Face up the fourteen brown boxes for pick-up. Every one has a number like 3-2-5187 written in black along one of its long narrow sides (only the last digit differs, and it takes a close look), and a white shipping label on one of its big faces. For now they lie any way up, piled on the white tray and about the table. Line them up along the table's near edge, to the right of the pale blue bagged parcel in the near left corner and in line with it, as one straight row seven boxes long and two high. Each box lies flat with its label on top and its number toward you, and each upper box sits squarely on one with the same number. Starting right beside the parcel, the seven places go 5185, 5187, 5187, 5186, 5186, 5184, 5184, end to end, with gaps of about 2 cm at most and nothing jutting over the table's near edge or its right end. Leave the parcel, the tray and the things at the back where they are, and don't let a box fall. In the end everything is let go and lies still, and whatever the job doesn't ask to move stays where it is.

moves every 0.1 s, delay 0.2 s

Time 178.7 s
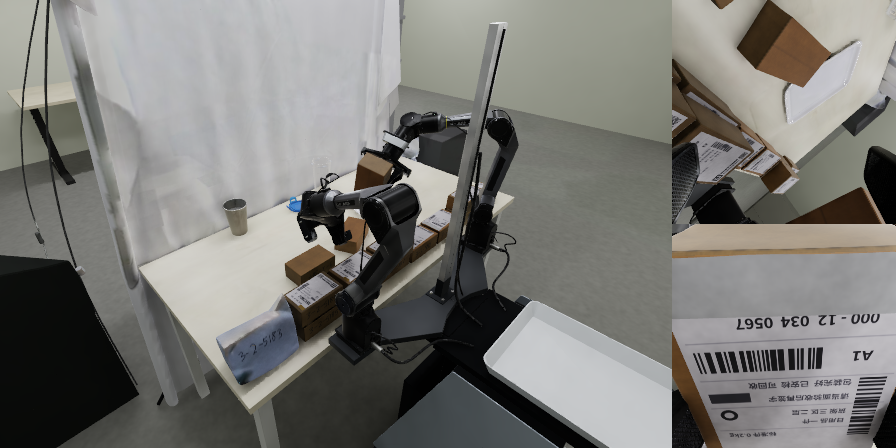C534 R531625483449555433415479548078 L508650477533567566469441575098

R573549525528516475490 L492522537507542539500
R564555540529520475490 L493522540508542539500
R553559553530523476490 L496521543509542538500
R546560559532525477490 L499521545510543537500
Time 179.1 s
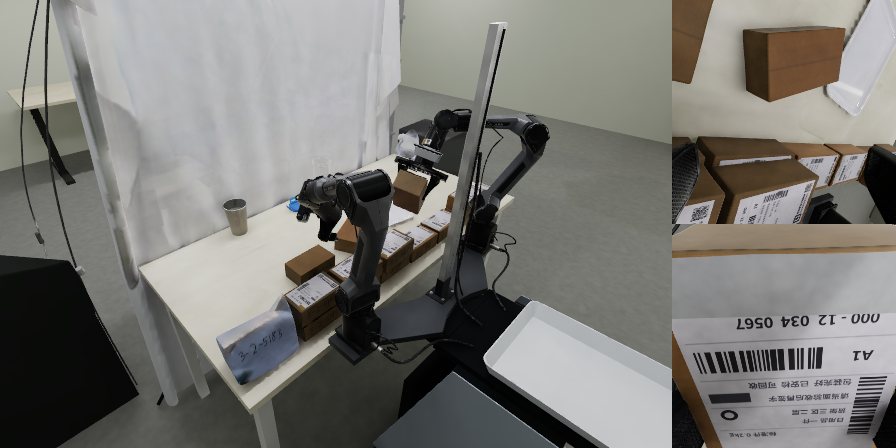C534 R559635485462582457414486550078 L508659485533578553532438571098

R538564559533523473490 L503521546511543536500
R531567558533521469490 L506521547512543535500
R517559542526515469490 L510522548513543534500
R505551526520510471490 L513522549513544533500
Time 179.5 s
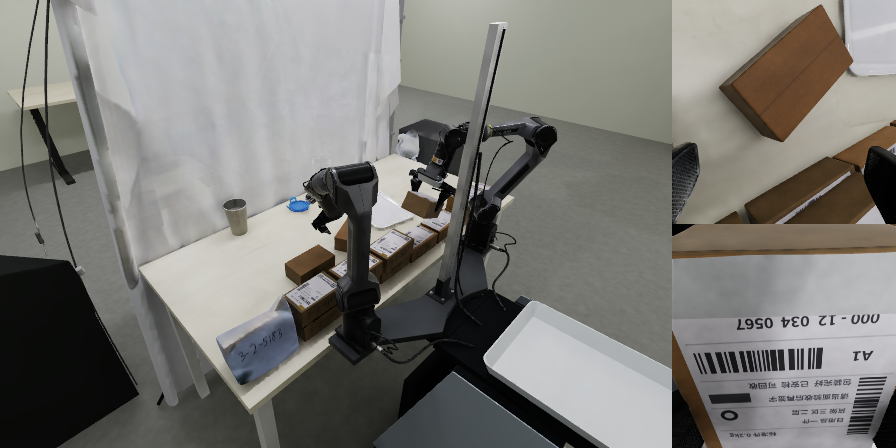C534 R575654502482598495425490566078 L509669497527585546582455536098

R499535512512506479490 L515521544513540530500
R497522506508503487490 L515519539512536527500
R495509503504501495490 L511514527509524519500
R495503502 L507510517506514511500
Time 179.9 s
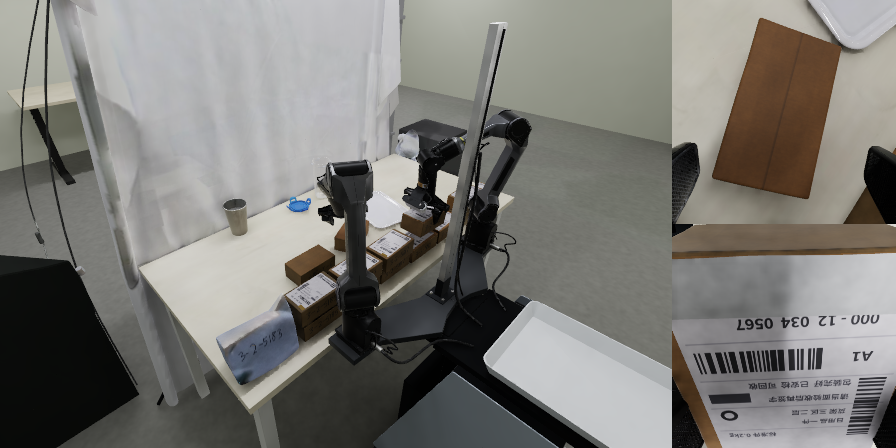C534 R579669508514598513432500573078 L513679510522587544598483486098

R496501504 L501504510504505505500
R497501504 L498500508503502503500
R498501504 L497497508503500502500
R498501504 L497497507504500502500
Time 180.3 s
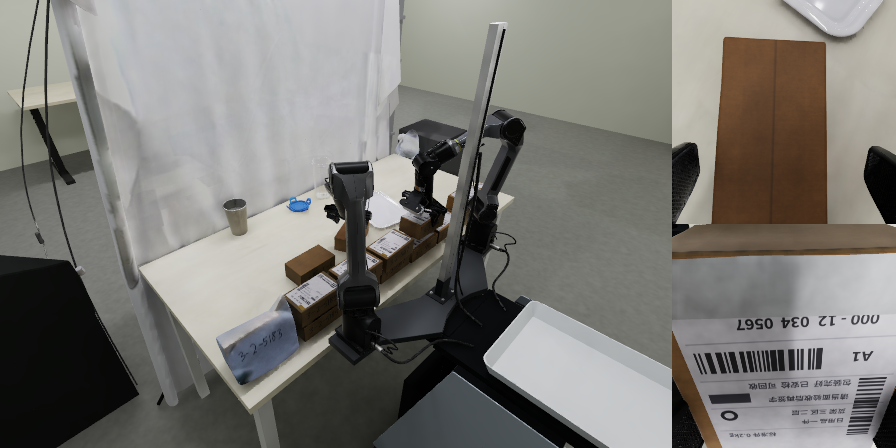C534 R578671508517598514432501573078 L515683513520588544595494468098

R498501505 L497497506503500502500
R498500504 L497498506503499502500
R498500504 L498498504
R499500502 L499499503
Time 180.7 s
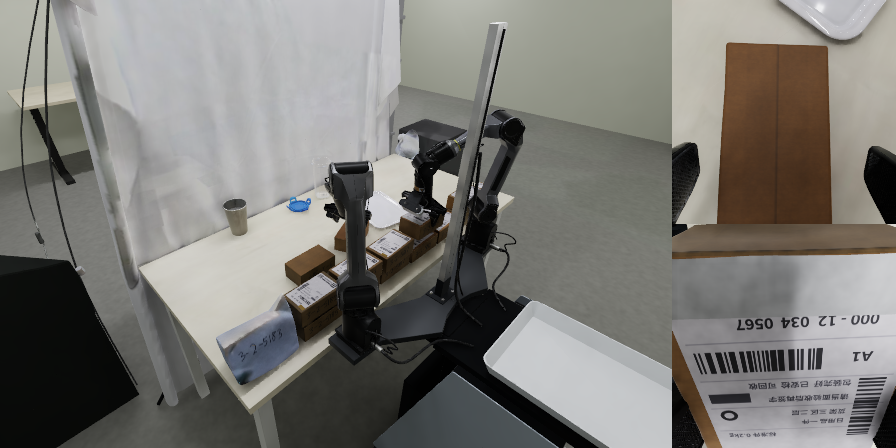C534 R578671508517597515432501573078 L515683514519587545594496468098

hold
hold
hold
hold
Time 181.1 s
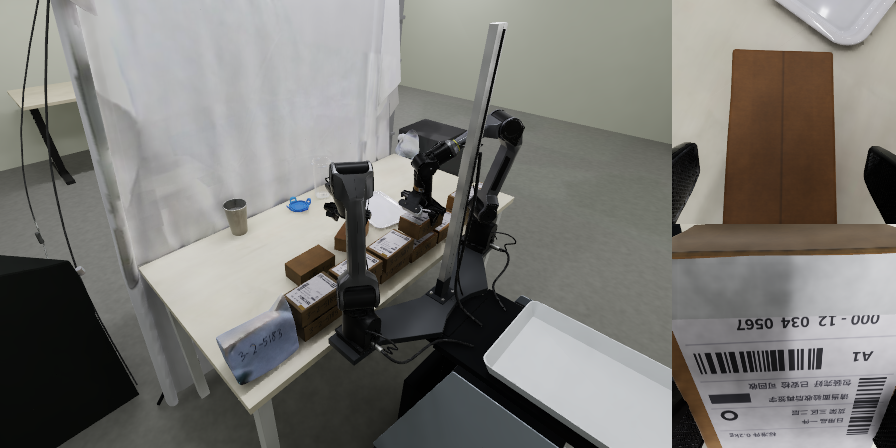C534 R578671509517597516432500573078 L515682515518587547595497468098

R502503502499500498490 L502506504
R503507504499500496490 L504512508500500499500
R499513499499500497490 L506524514
R494518494 L508532519
R493519491 L508532520
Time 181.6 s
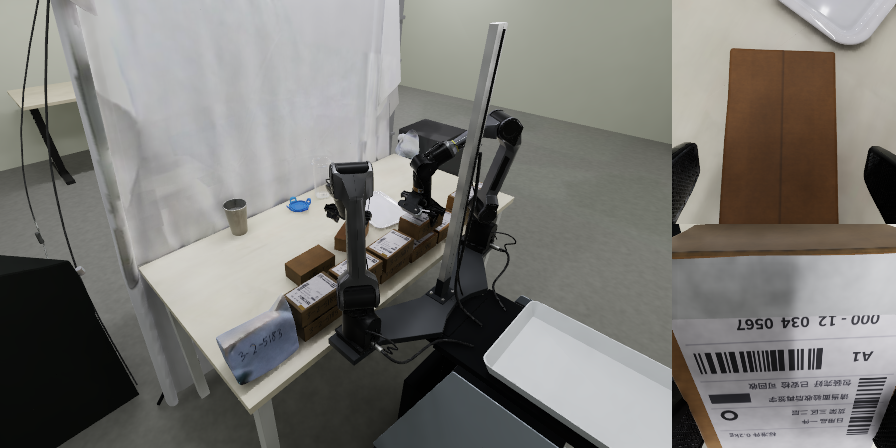C534 R578672509519597516432501573078 L515685517518587546595497469098

R494518491 L507529518
R498513493 L505519514
R500510496 L503512510
R502506498499501499523 L502504507501500500470
